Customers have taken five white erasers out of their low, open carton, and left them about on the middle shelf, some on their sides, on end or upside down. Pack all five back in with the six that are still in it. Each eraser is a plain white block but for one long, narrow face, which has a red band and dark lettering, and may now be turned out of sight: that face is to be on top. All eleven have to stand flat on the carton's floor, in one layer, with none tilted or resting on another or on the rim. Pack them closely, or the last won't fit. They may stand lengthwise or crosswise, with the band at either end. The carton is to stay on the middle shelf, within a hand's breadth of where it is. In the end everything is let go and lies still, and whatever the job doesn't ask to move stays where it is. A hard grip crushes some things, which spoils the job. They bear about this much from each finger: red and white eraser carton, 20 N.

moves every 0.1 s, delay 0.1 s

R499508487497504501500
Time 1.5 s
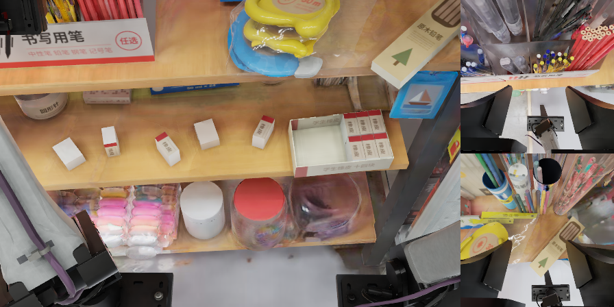C560 R546612385503556583600501496087 L433609364503554584600500497087

R498517474494507501500
R492525454494510504500
R491525439495512507500
R486527433499510510468
R484530437500509512468
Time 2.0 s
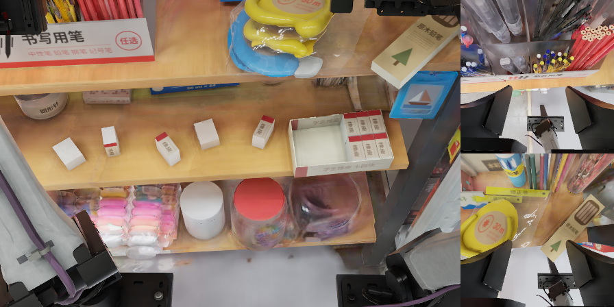C560 R537621373500562578600504497081 L433609364503554584600500497087

R480546455502509506480
R477555472505511500500
R470564492513513492500
R463564505522514489500
R463564514530511486500
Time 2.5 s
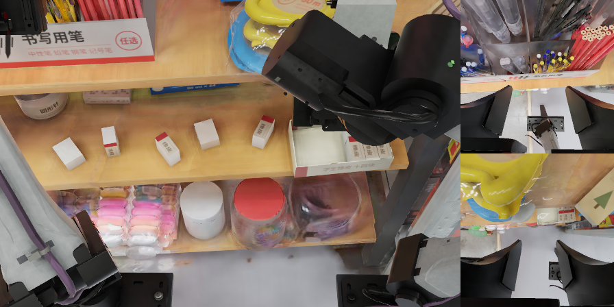C560 R522644354498562578600502501055 L433609364503554584600500497087

R460565518535508485500
R464565520536505489500
R466562522536503494500
R473560530533505501500
R478560535529507505500
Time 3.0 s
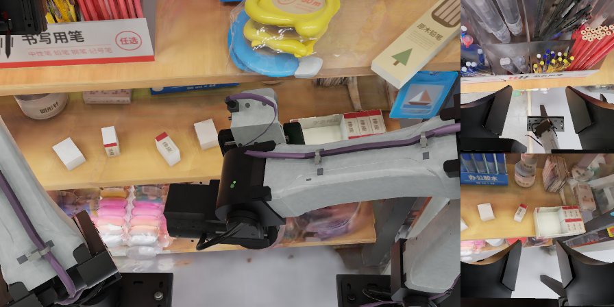C560 R509679358517534592596473492055 L433609364503554584600500497087

R480555538515515516500
R480551541502523526500
R484530537497524530500
R485515532495522530500
R492503521496515523500
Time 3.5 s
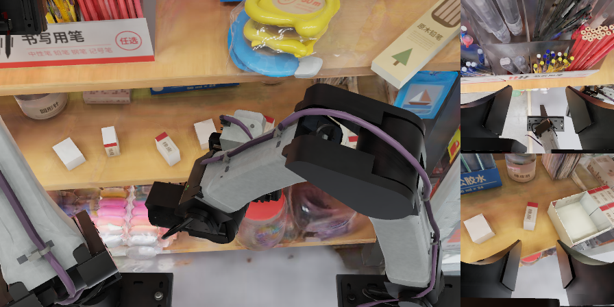C560 R504702372534531589594491467055 L433609364503554584600500497087

R497500514496511515500
R504499504497505504500
R508497499499501496500
R508495499500500494500
R508495499500500494500
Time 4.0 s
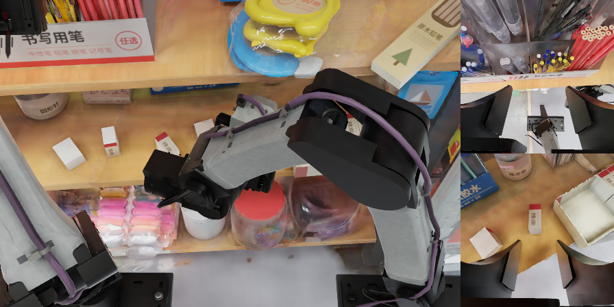C560 R503704375538540583590504457055 L433609364503554584600500497087

R508495499500500494500
R508495499500500494500
R508495499500500494500
R508495499500500494500
R508495499500500494500
R507495500501500495500
R505495501501500497500
R502495501
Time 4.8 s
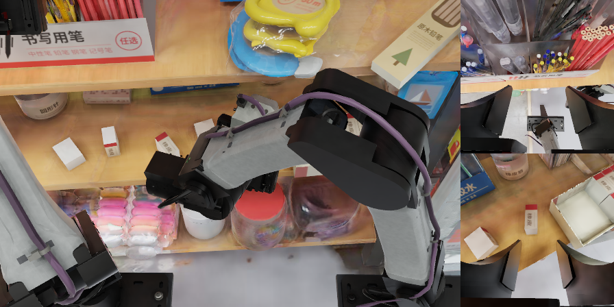C560 R505704375539540583590500457055 L433609364503554584600500497087

R501496502
R501496502
R501495502
R501495502
R501496502
R501496502
R501496502
R501496502
R501496502
R496489515507501498500
R492483528511501498500
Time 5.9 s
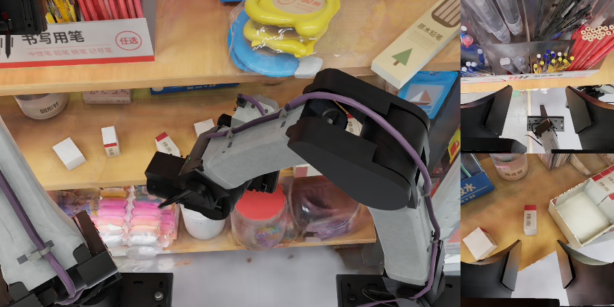C560 R505704375540539583590499457055 L433609364503554584600500497087

R498489533510502496500
R507502532507502494500
R507511524502501496500
R505515518499499499500
R504516512498499500488
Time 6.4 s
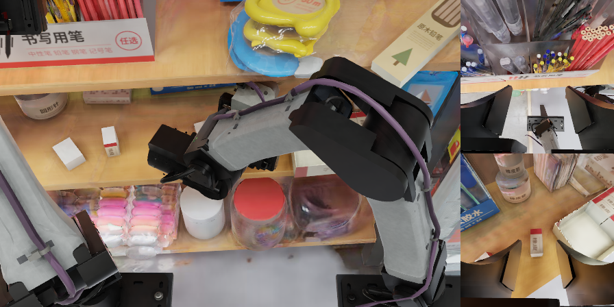C560 R507700384544531585589500454055 L433609364503554584600500497087

R503516510498499500488
R497509507500499501492
R494505504
R494505502
R495505502
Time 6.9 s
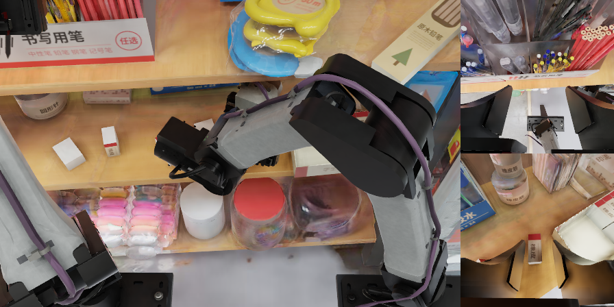C560 R509702387544531584589498454044 L433609364503554584600500497087

R494505502
R494505502
R495505502
R494505502
R494505502
R495505502
R495505502
R495505502
R495505502
R495505502
R495505502
R496505501
R497504501
R497502500
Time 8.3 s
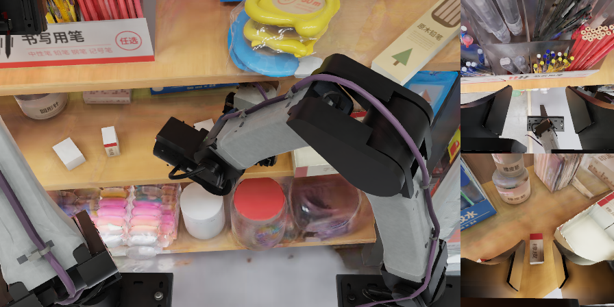C560 R508703387544530585589498455044 L433609364503554584600500497087

R498502500
R498502500
R498502500
R498502500
R498502500
R498502500
R498502500
R498502500
R498502500
R499501500500500501468 L498509498500495500500
R500500500500500500468 L496517495501490499500
R500500500500500500480 L496538490503481495500
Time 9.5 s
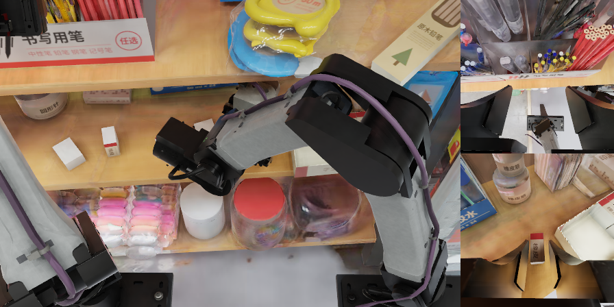C560 R508703387543530585589499455026 L433612364502556583600499498087

R500500500500500500492 L498545485509473493500
R498488498501499499492 L501557485513470488468
R495476495502499498492 L499560490517467484468
R495474492498492485490 L495564502520465477481
R496474489495486472490 L494567512521465472500
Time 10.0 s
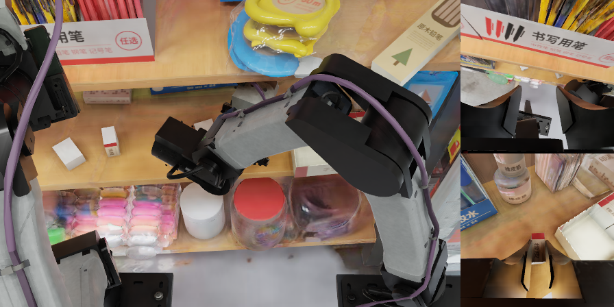C560 R507702387543530585590497456020 L437642354489556582596485523055

R499474488493481461490 L492565522522464469500
R499471490493479456490 L494562530523464468500
R500470492492477459490 L496556537521469471500
R501471494490476463490 L497552541519472475500
R511468500492479470490 L498547539511489499500
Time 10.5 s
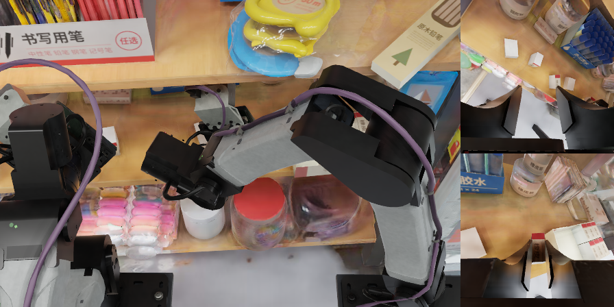C560 R505698382533526591585450483019 L439679360480555581573453550055

R517468505494480477490 L501544536503508522500
R524474506497482487490 L502525530500520536500
R527479508499483496490 L498510526499525542500
R524485509502487505490 L496493523503523538500
R517489509505489512490 L496489521503521534500
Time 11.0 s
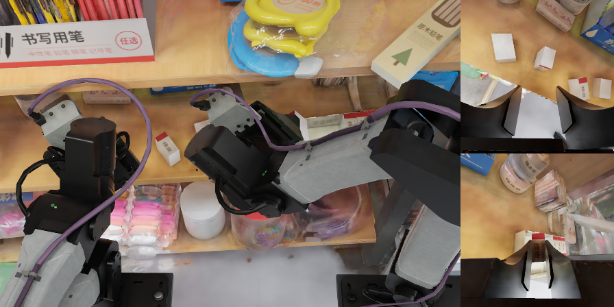C560 R515693381522527594570429504019 L442700367479556580587472542055

R507492508506493516490 L496491515503515526500
R501495507506495517490 L497494511502511520500
R494491506505497514490 L497492508503506512500
R493488504504498509490 L499490506503503506500
R493488503503499507490 L499491505503501503500
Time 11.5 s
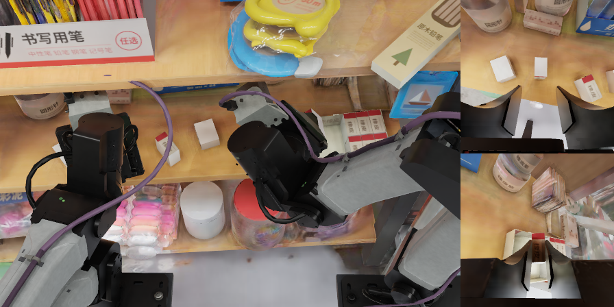C560 R522693383515527595574433507019 L442698371481550585598499522055

R494488503503499506490 L499491504503501502500
R494488503503499506490 L499491504503500502500
R494488503503499506490 L499491504503500501500
R494488503503499506490 L499492504503500501500
R494488503503499506490 L499491504503500501500
R494489503503499507490 L500491504503500501500
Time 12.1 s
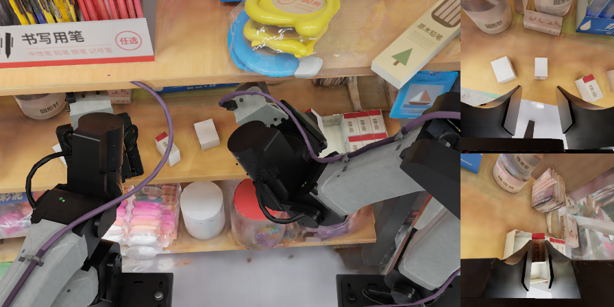C560 R522693383514527595574434507019 L442698371481550585598500521055

R494490503503499506490 L500491504503500501500
R495493502502499505490 L499491504503500501500
R496496502501499503490 L499492504503500501500
R496496502501499503490 L499491504503500501500
R496496502501499503490 L500492504503500501500
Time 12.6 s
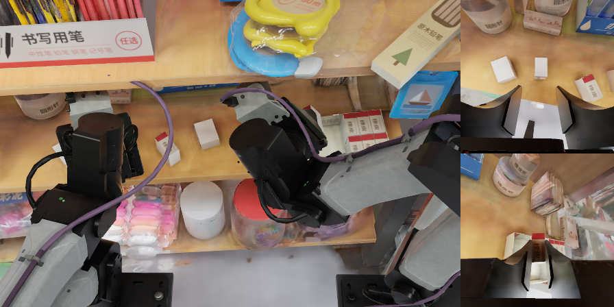C560 R522691383514525596576436506019 L442698371481550585598500521055

R496496502501499503490 L500491504503500501500
R496497502501499503490 L499492504503500501500
R496497501501499503490 L499491504503500501500
R496497501501499503490 L499492504503500501500
R497497501 L500491504503500501500
R497497501 L500491504503500501500
R497497501 L499492504503500501500
R497498501 L499491504503500501500
R497498501 L499491504503500501500
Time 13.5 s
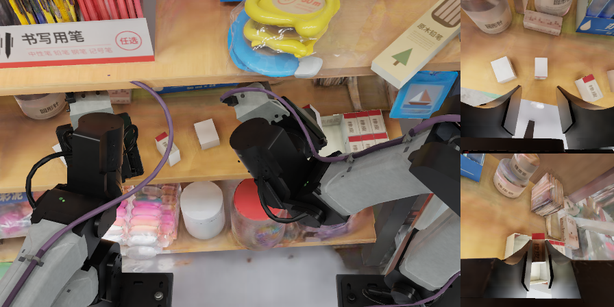C560 R521691383513525596577436506019 L442698371481550585598500521055

R498498501 L500491504503500501500
R498499501 L500491504503500501500
R498499501 L499492504503500501500
R498499501 L499492504503500501500
L499492504503500501500
L500492504503500501500
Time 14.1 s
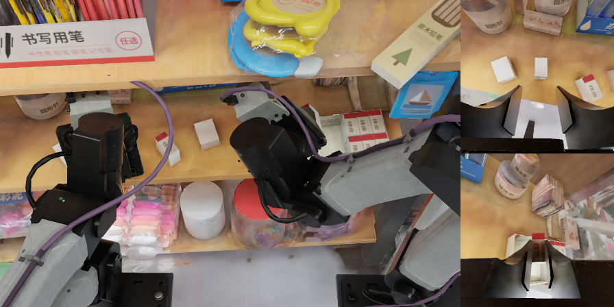C560 R521691383513525596577437506019 L442698371481550585598500521055

L500492504503500501500
L499492504503500501500
L499492504503500501500
L500492504503500501500
L500492504503500501500
L500492504503500501500
L500492504503500501500
R503508499497500506490 L501495510504503500500
R506517497494500513490 L503499516505505501500
R507520497493501519490 L502501521505506501500
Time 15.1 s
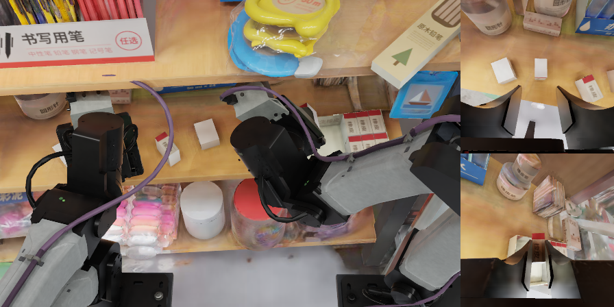C560 R520691384511525596580440507019 L441698372482549585598501521055

R508524494492501520490 L503503522505506501500
R505524494493501522490 L502502521505505500488
R503521495494500524490 L502500520506504499488
R502519495495500525490 L502499516505503499492
R502518495495500525490 L501499514504502500500
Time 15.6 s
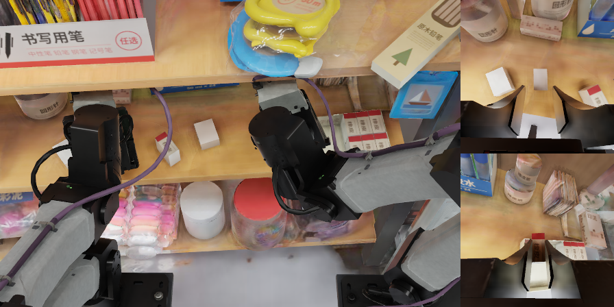C560 R520693385504530595593465507019 L441702378483550585598502518043

R500517495496499526490 L502495510504501500500
R499516495496498526490 L501493507504500499500
R502517494497499523490 L501492505504500499500
R503517494497499521490 L501491505504500499500
R495509497499500515490 L501491505504500499500
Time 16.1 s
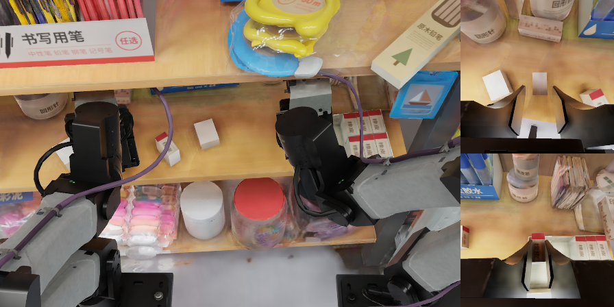C560 R522697385496533594599492507019 L441703379483550585598503518043

R486499501501501511490 L501491505504500499500
R494509497500502505490 L501492505504500499500
R506522494497503501490 L501492505504500499500
R505520494497501500490 L501493504503500499500
R501515494497499499490 L501495503
